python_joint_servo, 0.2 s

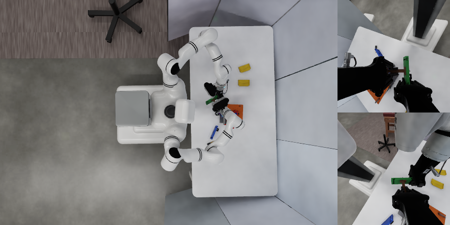R joints 69 112 -109 -61 -109 -88 114, 291 54 160, -18 36 -91, 87 49 2, 9. L joints -52 -72 144 96 95 53 -83, 309 104 127, 5 -36 -93, -46 82 -34, 10. Camera -17 -50 2007, 0 3 -100, 100 -2 0
right.servo_j([1.212, 1.948, -1.898, -1.066, -1.908, -1.532, 1.984])
right.gripper.move(0.009)
left.servo_j([-0.902, -1.263, 2.518, 1.670, 1.660, 0.924, -1.445])
left.gripper.move(0.010)

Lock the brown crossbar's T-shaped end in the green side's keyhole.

right.servo_j([1.202, 1.948, -1.894, -1.077, -1.911, -1.529, 1.990])
right.gripper.move(0.022)
left.servo_j([-0.899, -1.261, 2.518, 1.670, 1.658, 0.923, -1.439])
left.gripper.move(0.000)
